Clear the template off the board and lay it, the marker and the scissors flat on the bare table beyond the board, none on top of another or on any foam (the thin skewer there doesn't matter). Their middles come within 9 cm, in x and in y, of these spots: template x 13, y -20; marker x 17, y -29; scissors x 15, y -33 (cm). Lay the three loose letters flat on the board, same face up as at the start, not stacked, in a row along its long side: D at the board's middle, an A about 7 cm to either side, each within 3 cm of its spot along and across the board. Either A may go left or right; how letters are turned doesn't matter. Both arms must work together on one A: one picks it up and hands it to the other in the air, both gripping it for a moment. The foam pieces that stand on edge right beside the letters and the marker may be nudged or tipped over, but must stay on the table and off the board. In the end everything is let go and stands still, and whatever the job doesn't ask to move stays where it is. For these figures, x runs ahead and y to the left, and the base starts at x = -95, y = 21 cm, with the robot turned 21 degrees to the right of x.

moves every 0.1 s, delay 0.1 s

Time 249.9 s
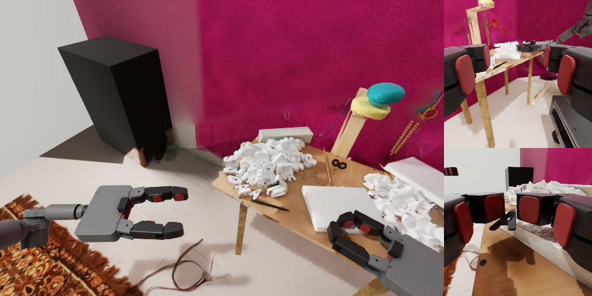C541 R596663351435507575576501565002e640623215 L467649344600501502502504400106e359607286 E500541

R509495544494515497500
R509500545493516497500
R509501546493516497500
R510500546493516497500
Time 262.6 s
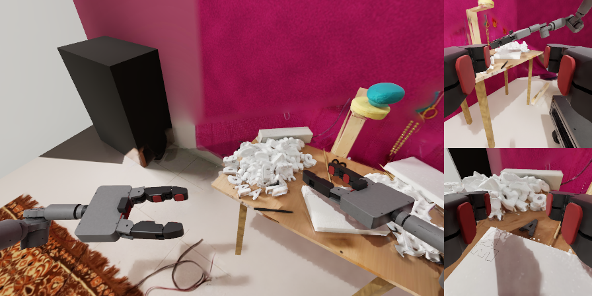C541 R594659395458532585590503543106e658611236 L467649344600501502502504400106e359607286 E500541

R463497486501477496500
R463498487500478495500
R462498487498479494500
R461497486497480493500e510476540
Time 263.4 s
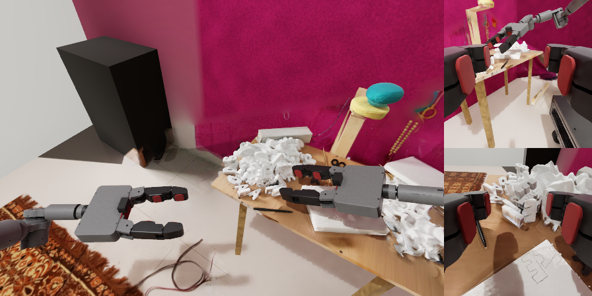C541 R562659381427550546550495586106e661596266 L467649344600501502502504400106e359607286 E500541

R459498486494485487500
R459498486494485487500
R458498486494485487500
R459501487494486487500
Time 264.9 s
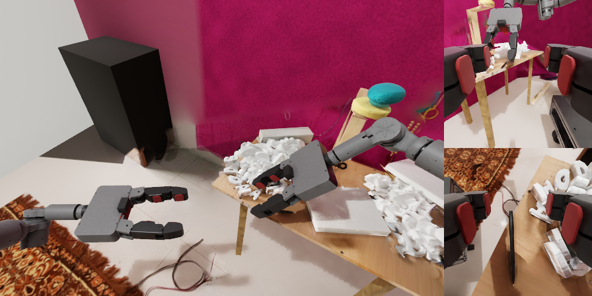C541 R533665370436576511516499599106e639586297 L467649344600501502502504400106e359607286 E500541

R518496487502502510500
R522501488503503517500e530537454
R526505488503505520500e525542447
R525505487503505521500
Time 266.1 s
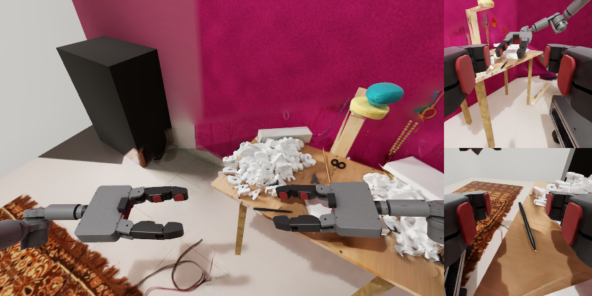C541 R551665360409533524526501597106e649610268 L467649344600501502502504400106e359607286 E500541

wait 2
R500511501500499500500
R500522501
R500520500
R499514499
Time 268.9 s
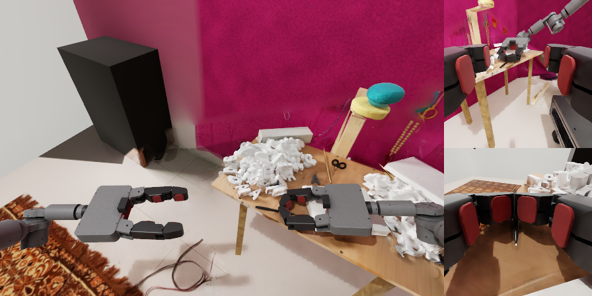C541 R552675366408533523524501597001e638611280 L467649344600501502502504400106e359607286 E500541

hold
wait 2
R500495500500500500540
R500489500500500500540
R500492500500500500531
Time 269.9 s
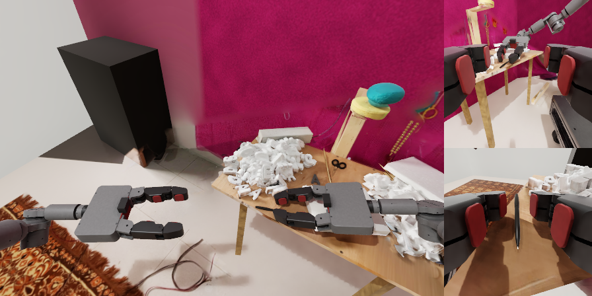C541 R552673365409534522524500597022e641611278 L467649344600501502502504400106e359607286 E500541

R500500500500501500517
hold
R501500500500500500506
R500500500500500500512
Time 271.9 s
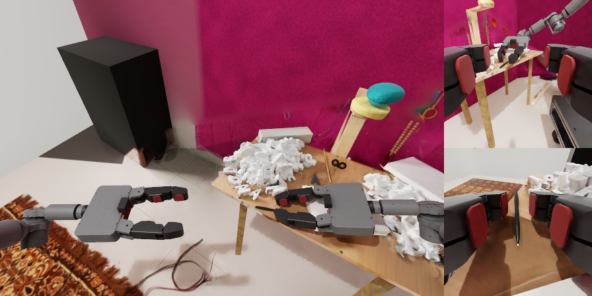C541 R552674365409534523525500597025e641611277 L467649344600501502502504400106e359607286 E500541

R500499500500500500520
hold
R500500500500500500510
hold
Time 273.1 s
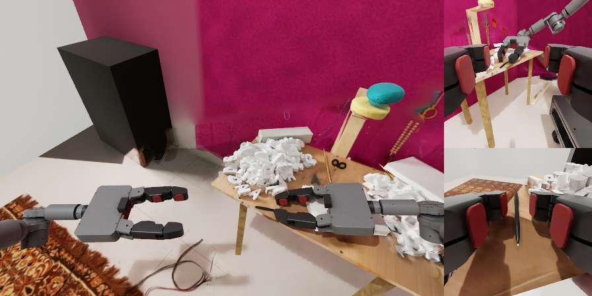C541 R552674365409534523525500597033e641611277 L467649344600501502502504400106e359607286 E500541

R500500500500500500511
hold
hold
R500500500500500500517
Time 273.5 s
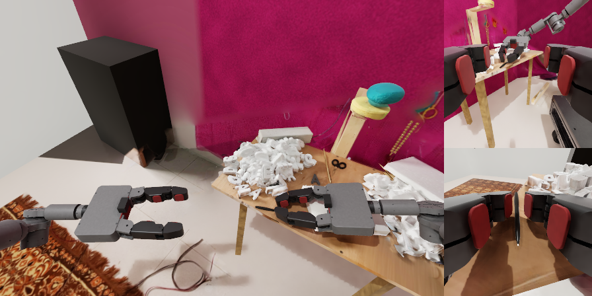C541 R552674365409534523525500597051e641611277 L467649344600501502502504400106e359607286 E500541

hold
R500500500500500500517
hold
R500500500500500500506
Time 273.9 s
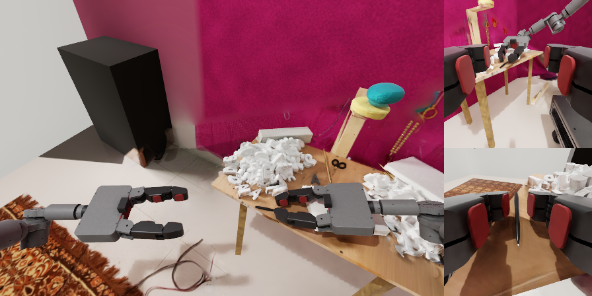C541 R552674365409534523525500597046e641611277 L467649344600501502502504400106e359607286 E500541

R500500500500500500508
hold
R500499500500500500515
hold
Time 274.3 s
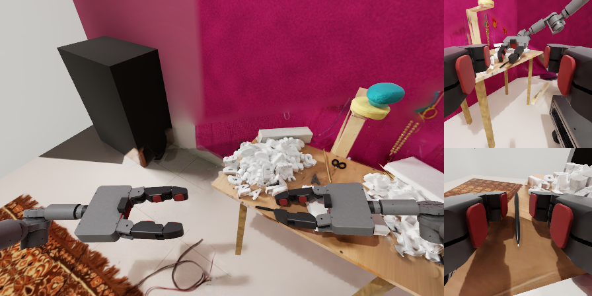C541 R552674365409534523525500597039e641611277 L467649344600501502502504400106e359607286 E500541

R500500500500500500509
hold
hold
R500500500500500500516
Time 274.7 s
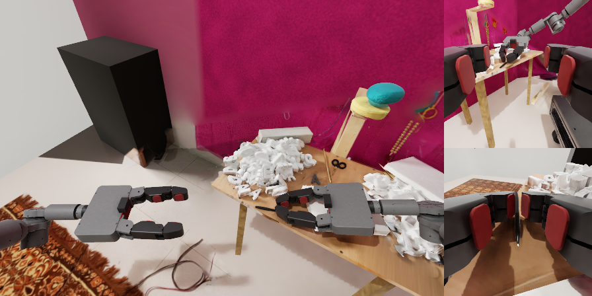C541 R552674365409534523525500597051e642611277 L467649344600501502502504400106e359607286 E500541

hold
R500500500500500500510
R500500500500500500505
hold
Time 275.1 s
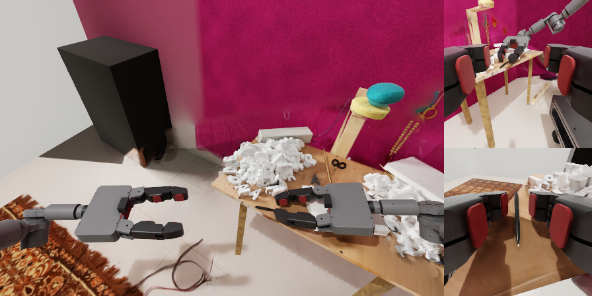C541 R552674365409534523525500597039e641611277 L467649344600501502502504400106e359607286 E500541

R500500500500500500518
hold
R500500500500500500513
hold
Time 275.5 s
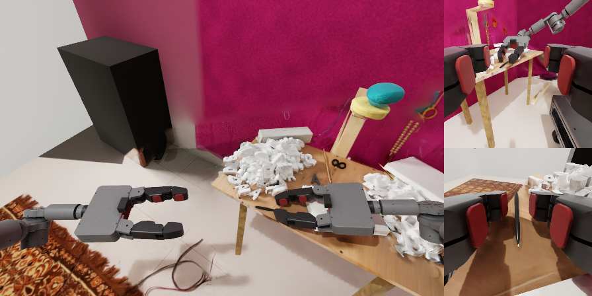C541 R552673365409534523525500597048e641611277 L467649344600501502502504400106e359607286 E500541

hold
R500500500500500500517
hold
R500500500500500500517
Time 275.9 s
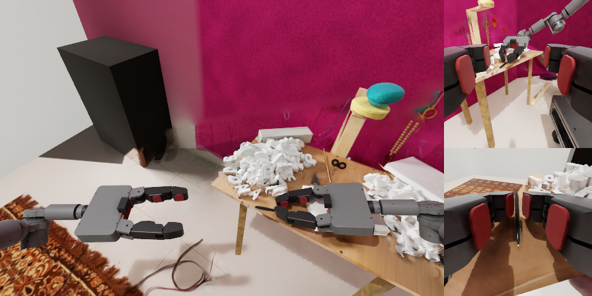C541 R552673365409534523525500597051e641611277 L467649344600501502502504400106e359607286 E500541

hold
R500499500500500500505
R500499500500500500509
hold
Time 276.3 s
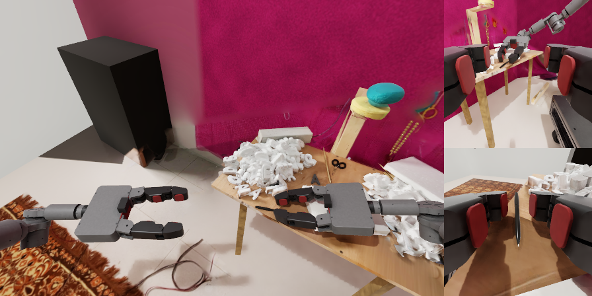C541 R552674365409534523525500597019e641611277 L467649344600501502502504400106e359607286 E500541

R500500500500500500519
hold
R500500500500500500508
R500500500500500500506
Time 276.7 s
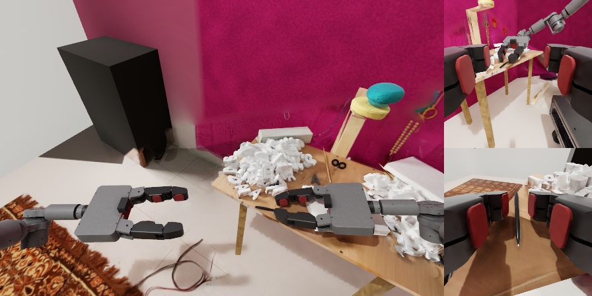C541 R552674365409534523525500597049e641611277 L467649344600501502502504400106e359607286 E500541

hold
R500500500500500500520
hold
R500500500500500500512
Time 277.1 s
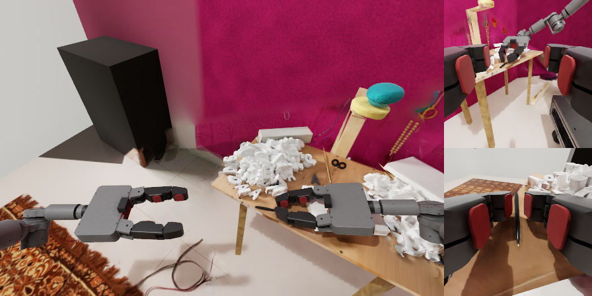C541 R552674365409534523525500597051e641611277 L467649344600501502502504400106e359607286 E500541

hold
hold
R500499500500500500518
R501503500
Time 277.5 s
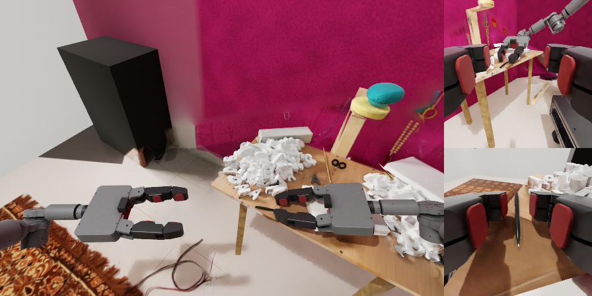C541 R552674365409534523525500597041e641611277 L467649344600501502502504400106e359607286 E500541

R501506499500500500513
R500505499
R499504500
R499504500500500500520
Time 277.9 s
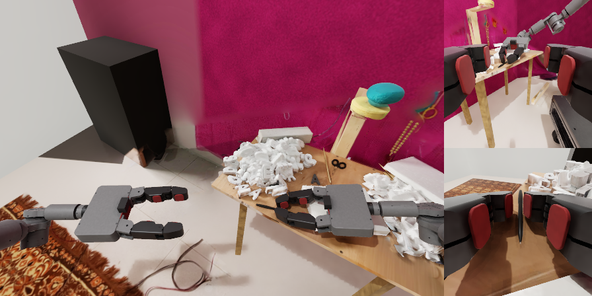C541 R552675365409534523525500597048e640611278 L467649344600501502502504400106e359607286 E500541

R500504499
R500502499501500500515
hold
hold
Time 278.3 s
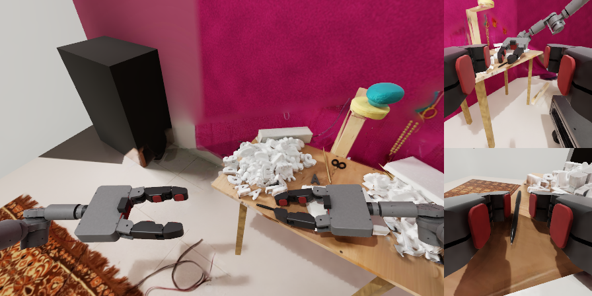C541 R552675365409533524525500597044e640612278 L467649344600501502502504400106e359607286 E500541

hold
hold
hold
R500501500500500500489
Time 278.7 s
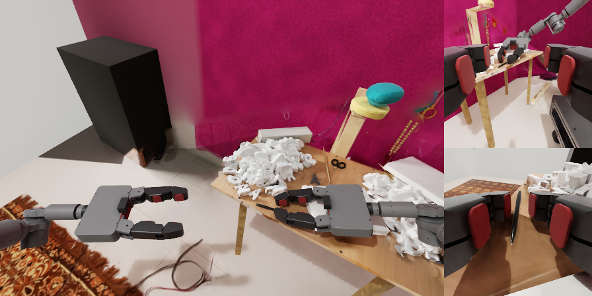C541 R552675365409533524525500597045e639612278 L467649344600501502502504400106e359607286 E500541

R500502500500500500489
R500502501500500500489
R500502500500499500489
R500502500500500500496
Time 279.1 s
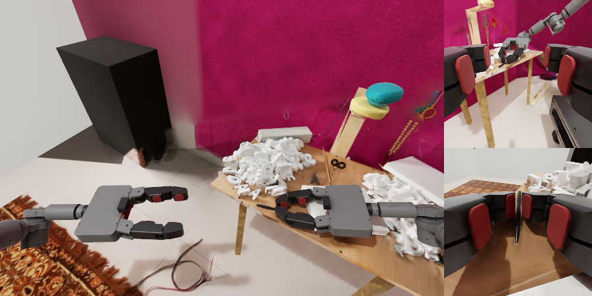C541 R552676365408532523524500597016e638612279 L467649344600501502502504400106e359607286 E500541

R500501500500500500492
R500502500500500500496
hold
hold
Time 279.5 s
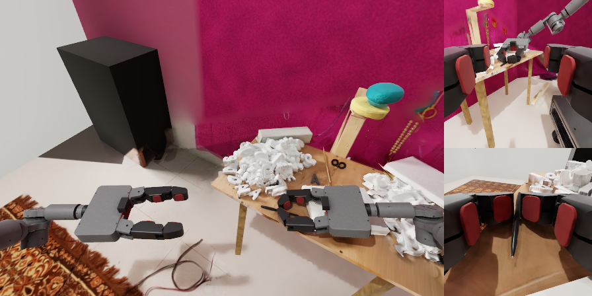C541 R551677365408533523524500597002e637612280 L467649344600501502502504400106e359607286 E500541

R501500500500500500505
hold
hold
hold
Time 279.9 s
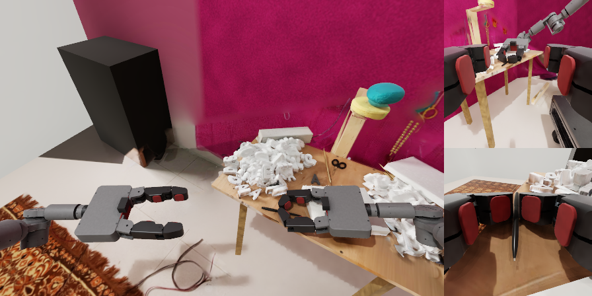C541 R551677365408533523524500597002e639611278 L467649344600501502502504400106e359607286 E500541

R500487500
R500475500
R506460503500504500500
R511450506499507499500
R522465511498514499500
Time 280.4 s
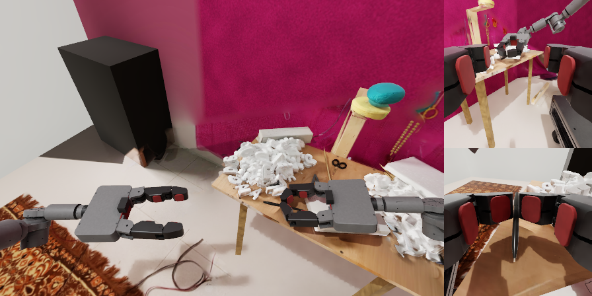C541 R554660366410533529531501595002e650609266 L467649344600501502502504400106e359607286 E500541

R531485516498520499500
R535499516496523499500
R535502516496523499500
R535501517497523499500
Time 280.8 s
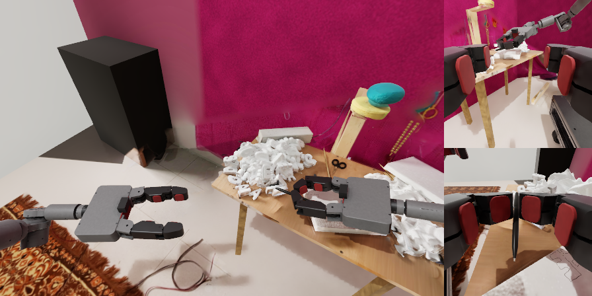C541 R567658374424536555560504580002e661606248 L467649344600501502502504400106e359607286 E500541

R535502517497523499500
R534501517497523499500
R534502517497523499500
R534501517497523499500
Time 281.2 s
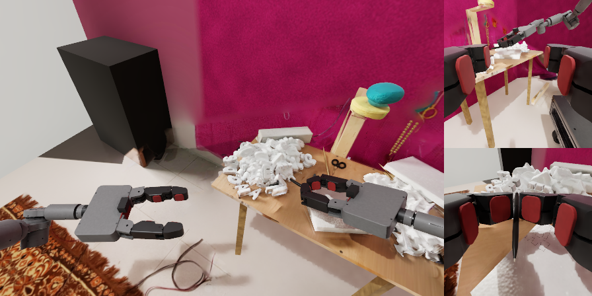C541 R580657381444539573581506559002e666600239 L467649344600501502502504400106e359607286 E500541

R534501517497523499500
R535500517497522499500
R538499519498523499500e506481527
R538499519497524499500e495504525
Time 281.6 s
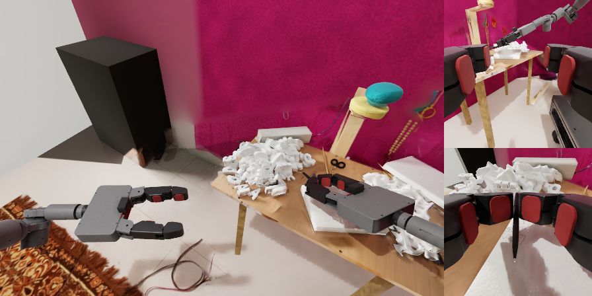C541 R595657389474543586597506525002e669593246 L467649344600501502502504400106e359607286 E500541

R534502517496523500500
R532501517497523500500
R533501518497523499500
R532500518497523500500
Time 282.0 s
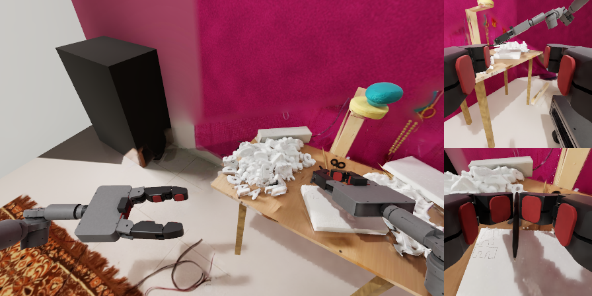C541 R608658396501547588600505496002e662599257 L467649344600501502502504400106e359607286 E500541

R529499518497522500500
R530499517497523500500e455528540
R530499518498523500500e451523541
R529501517497522500500
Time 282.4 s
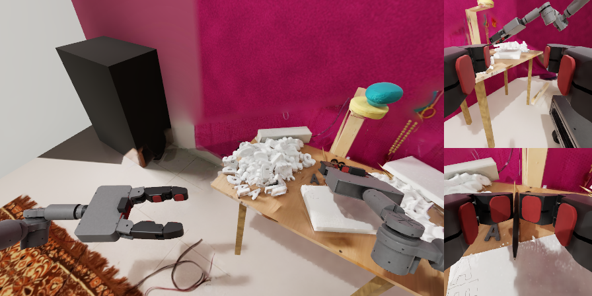C541 R623658404533551580592504460002e642608276 L467649344600501502502504400106e359607286 E500541

R529499518497522499500
R529498519498523500500
R528498519498523500500
R524509516498519500500
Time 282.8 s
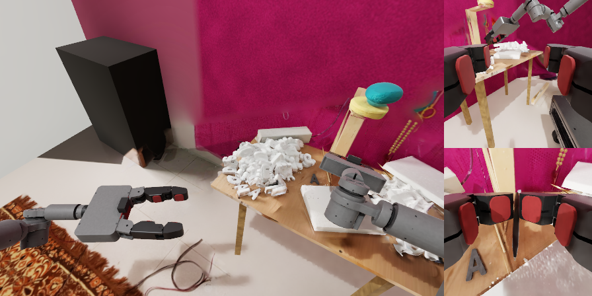C541 R635658411555553565576501435002e625608290 L467649344600501502502504400106e359607286 E500541

R521520514498517500500
R511533508499509500500
R500540504
R500531501e487511493
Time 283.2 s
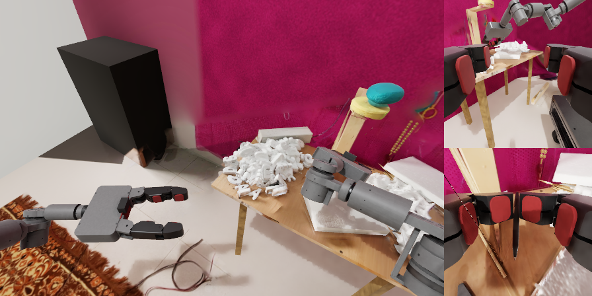C541 R640670415564553556566500425002e611606298 L467649344600501502502504400106e359607286 E500541

R499519499e489508496
R499507501
R499502501
hold
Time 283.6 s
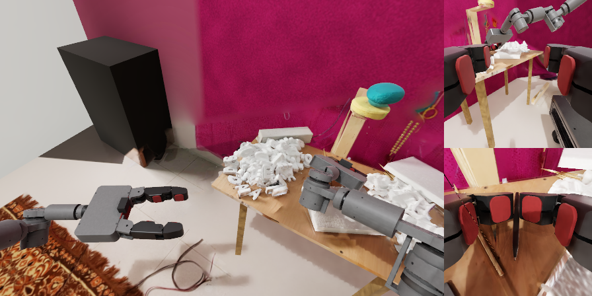C541 R641675415564553555565500424002e608608296 L467649344600501502502504400106e359607286 E500541

hold
hold
R499474500500500500540
R499447500500500500540
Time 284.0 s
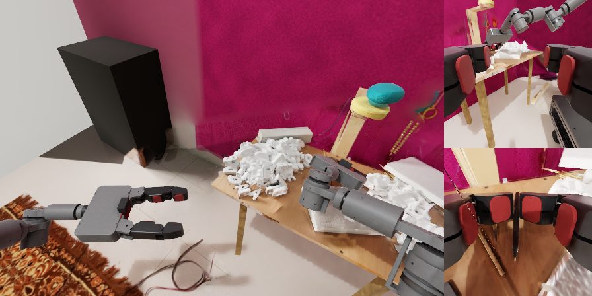C541 R640672414564554555566499425023e611608295 L467649344600501502502504400106e359607286 E500541

R493453498502494500540
R487472494503488500540
R480490489504482500540
R476497488505478499529
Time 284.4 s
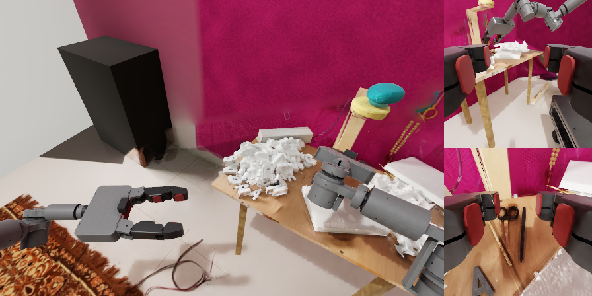C541 R633657413553551568577504436094e624609289 L467649344600501502502504400106e359607286 E500541

R475502487505476499515
R474502487506476499500e551507445
R474500487506477499500e548499444
R472502487505476499500
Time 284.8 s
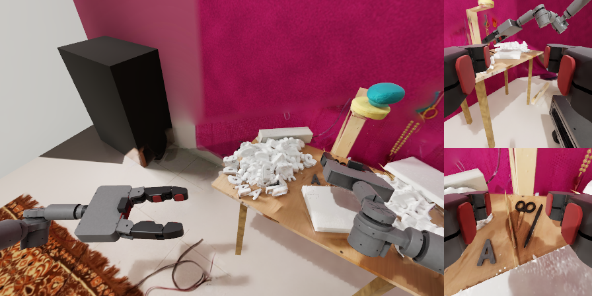C541 R622658407527544585594506467106e645611269 L467649344600501502502504400106e359607286 E500541

R473500488506476499500
R473501487506476499500
R471502487505476499500
R470501487504476499500
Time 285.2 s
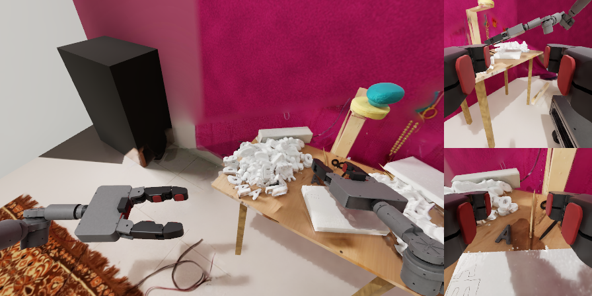C541 R609657403495536593600508502106e660605251 L467649344600501502502504400106e359607286 E500541

R469501487504476498500
R465495490505477498500e489523464
R481505490501486497500
R482513486499485496500e453557468
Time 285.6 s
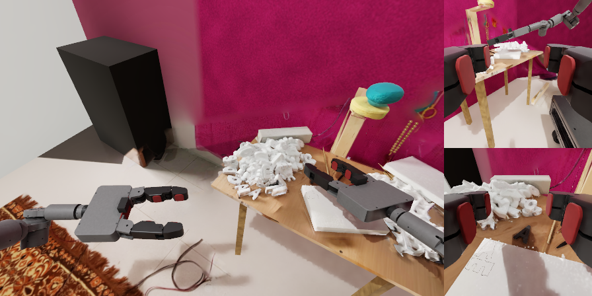C541 R598656398468532589595503532106e658609239 L467649344600501502502504400106e359607286 E500541

R472508485501479497500e449558481
R462503482501476499500e468533503
R458499483500476498500
R461497486499478495500
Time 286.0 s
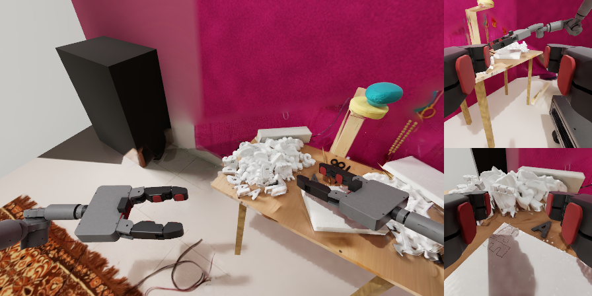C541 R585659392445534577581500558106e650619239 L467649344600501502502504400106e359607286 E500541

R462496487498479494500
R460499485497480493500
R460498486497481492500
R459498485495482491500
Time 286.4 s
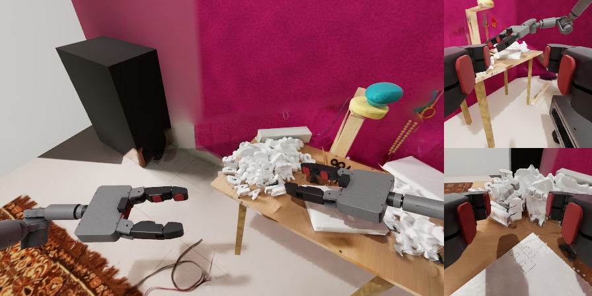C541 R566658385428544554558495581106e653612258 L467649344600501502502504400106e359607286 E500541

R459498485494483489500
R459498485494485488500
R459498485493485487500
R459498486493485487500
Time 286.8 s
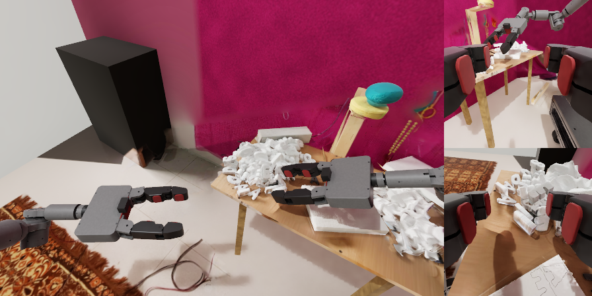C541 R552659379428559535541495591106e650604275 L467649344600501502502504400106e359607286 E500541

R457497486494485487500
R459503486494486488500
R460506486493487488500
R473513491496491492500
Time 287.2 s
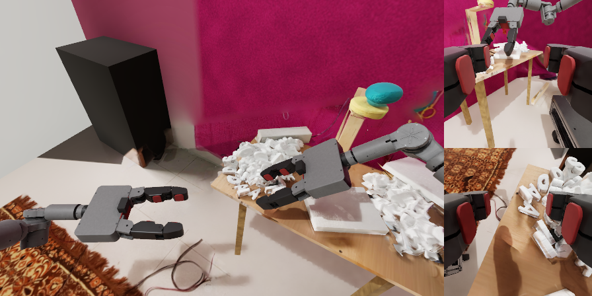C541 R535661373435574515521499598106e638594294 L467649344600501502502504400106e359607286 E500541

R486518496499495496500
R495513498
R499504499
hold
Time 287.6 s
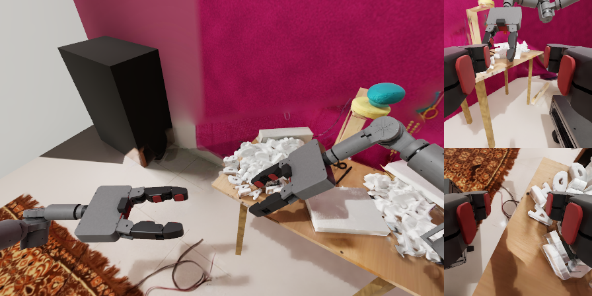C541 R532666371437577511516500599106e631592299 L467649344600501502502504400106e359607286 E500541

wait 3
R503511500
R506521501
R504521501
R501517500
